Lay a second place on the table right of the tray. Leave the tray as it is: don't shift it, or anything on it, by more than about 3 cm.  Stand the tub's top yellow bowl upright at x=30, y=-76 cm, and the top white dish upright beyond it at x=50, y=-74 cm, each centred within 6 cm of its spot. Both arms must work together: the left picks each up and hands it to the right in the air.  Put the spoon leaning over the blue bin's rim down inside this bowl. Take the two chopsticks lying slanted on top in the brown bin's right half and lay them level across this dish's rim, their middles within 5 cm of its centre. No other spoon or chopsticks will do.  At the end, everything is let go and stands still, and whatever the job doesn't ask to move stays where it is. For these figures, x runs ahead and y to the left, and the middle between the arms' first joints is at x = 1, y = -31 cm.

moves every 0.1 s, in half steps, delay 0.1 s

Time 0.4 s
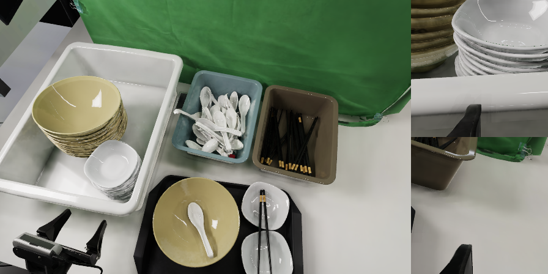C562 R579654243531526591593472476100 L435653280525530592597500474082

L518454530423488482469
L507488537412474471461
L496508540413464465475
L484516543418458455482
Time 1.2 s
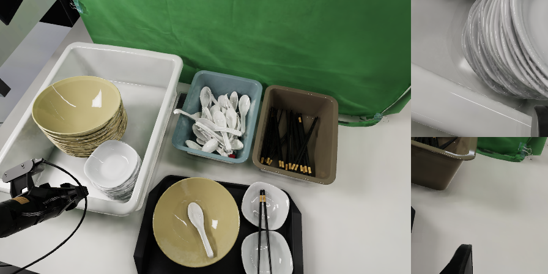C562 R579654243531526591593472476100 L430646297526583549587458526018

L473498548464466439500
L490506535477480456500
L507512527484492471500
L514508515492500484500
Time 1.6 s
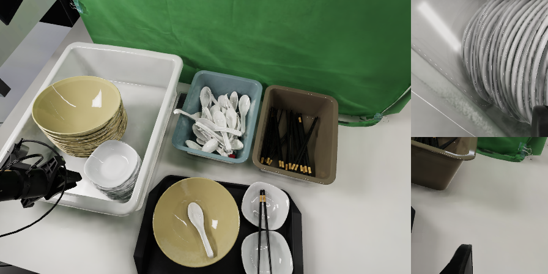C562 R579654243531526591593472476100 L423648306542583538565444551018

L511502510498500490500
L509496504500500494500
L509494504
L507494502
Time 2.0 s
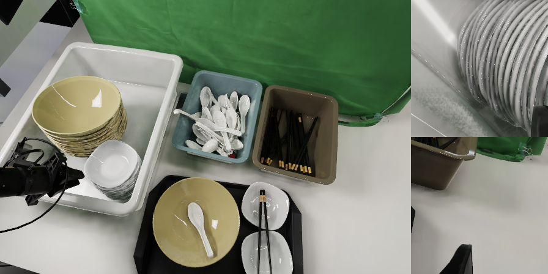C562 R579654243531526591593472476100 L424649308545582536562442553018

L507496502
L507496502
L504498501
hold
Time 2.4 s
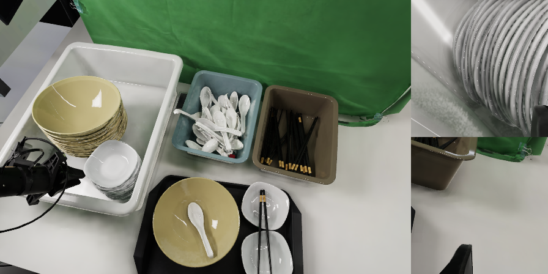C562 R579654243531526591593472476100 L424649308546581537561441553018

hold
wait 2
L505508503
L510516506
L513524509
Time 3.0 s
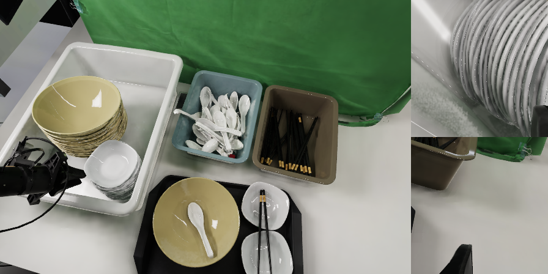C562 R579654243531526591593472476100 L425649308547581536561441552018

L513530511
L511530510
L509526510
L503518505
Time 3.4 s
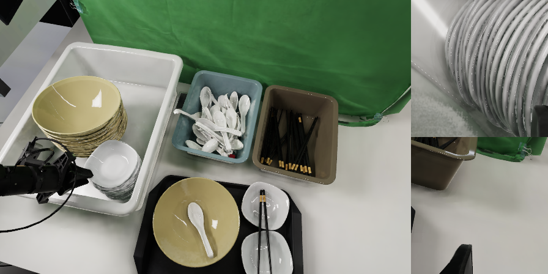C562 R579654243531526591593472476100 L428652309547581535561441552018

L500512502
L496510499500500502482
L493512496500500502482
L493512496
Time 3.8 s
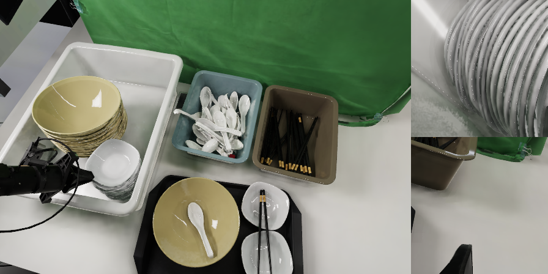C562 R579654243531526591593472476100 L428653310547581535561441552003

L493510498
L493510498
L493510498
L493510498
L493508498
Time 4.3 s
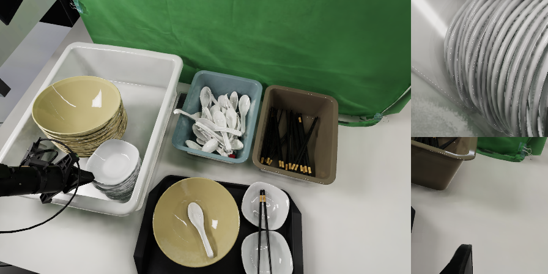C562 R579654243531526591593472476100 L429654309548580535562441551002

L494508500
L494506500
L494506500
L494506500
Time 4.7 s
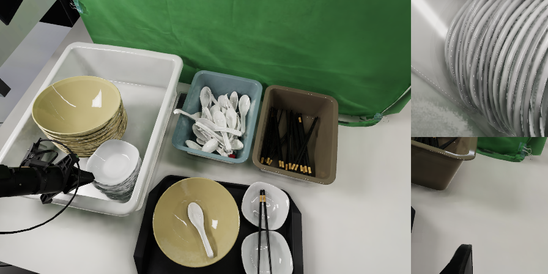C562 R579654243531526591593472476100 L429654309548580536562440551002

L496504499
R500490502501502504495 L497496495499494502498
R501480504500502508495 L498488490499490502498
R505456511500506523484 L507466480500482500498
R506436517501510537486 L517446469503474497498
R509426529505520561475 L540426461509468494498
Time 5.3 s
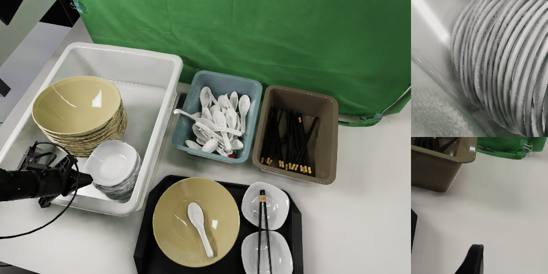C562 R580650244531529591594478475086 L428652307545581538558441557002

R511428536505526577480 L557412457514466490498
R496438549504524588473 L595428459513492486498
R478448559503520594481 L625450464513518486498
R449462567497506592476 L646470467512538489498
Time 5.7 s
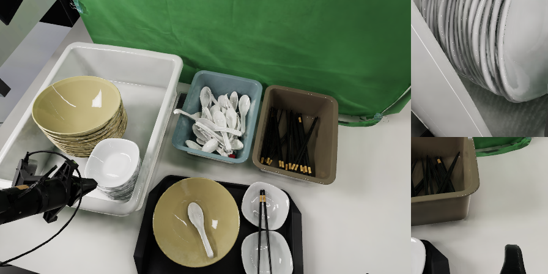C562 R580640250527540588591519463050 L438642301542577548547436561002

R447478551495504563484 L602480478511528493498
R423480555492498564493 L602480480511530493498
R398484555486496567500 L618484478507530496498
R375484559481492573500 L646486473506532499498
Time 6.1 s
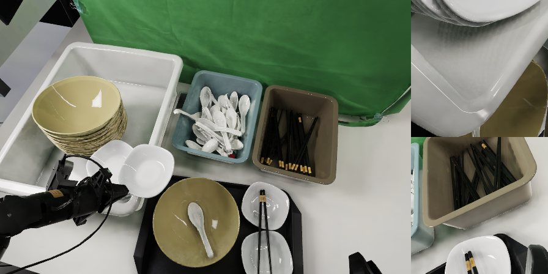C562 R568637259508551586575554461031 L457641296553574542555432549002

R359490546477492570500 L654488473502526501498
R350494536473492565500 L655486475503520503498
R348498520468496560500 L639484479503516503498
R354502508464500555500 L624484483502512501498
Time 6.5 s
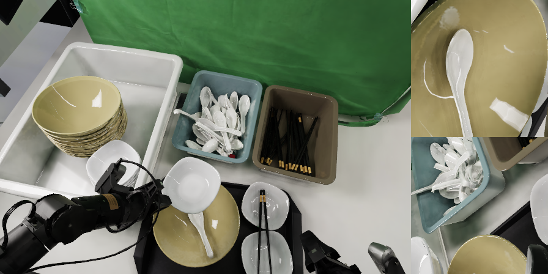C562 R543636267480560577550574455031 L482643290556576532564436542002

R375506503468504543500 L590484489504508501498
R396510504472506534500 L564482492504506499498
R433516511480504519500 L536478497505504497498
R458516515490502511500 L523476500505502497498
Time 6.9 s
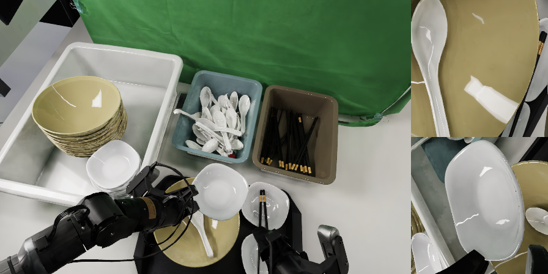C562 R522639267466568565532574440031 L496645288555579529568438540002

R478508512 L515476500505502497498
R486498510 L513476501505502495498
R489494507 L513476501505504495498
R491494504 L513476501505504495498
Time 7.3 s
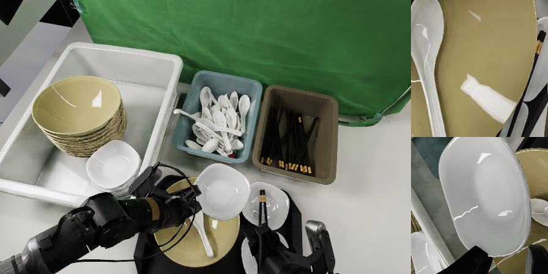C562 R519641268466569563529572437031 L497645288555579529567438540002

R493494504 L510480499505504497498
R493494504 L506488499
R493494504 L504494499
R494496501 L500496500
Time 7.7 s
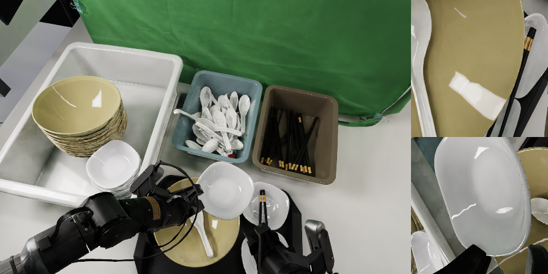C562 R518641269465569564529573438031 L498642288556577530567436538002

R496496501
hold
hold
hold
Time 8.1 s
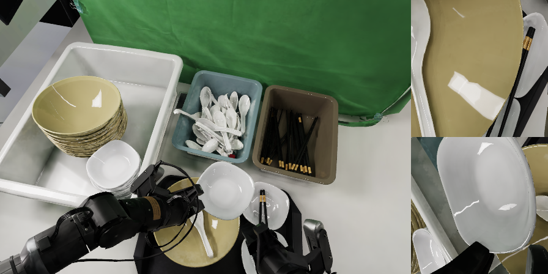C562 R518640269464568564529573438031 L498642288556577530567436538002

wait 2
R498504509500500498500
R494510516497500497500
R486520533497500495500
R480526544496500493500
